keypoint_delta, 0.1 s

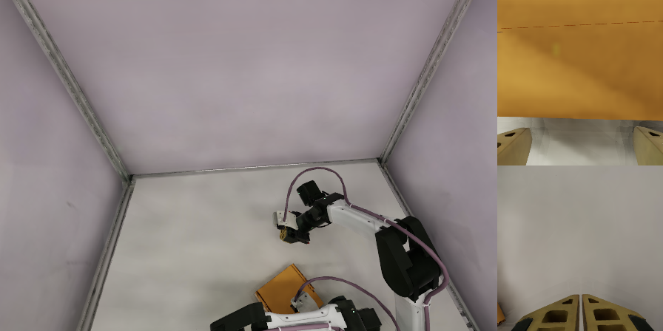R 93 816 421, -62 78 -4, -4 1 100, 0. L 145 863 152, -20 97 16, 83 7 56, 66. Camera 884, -2 73 68, 100 3 0

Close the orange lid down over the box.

R500500500500500500500500500 L499494512521497508513509503
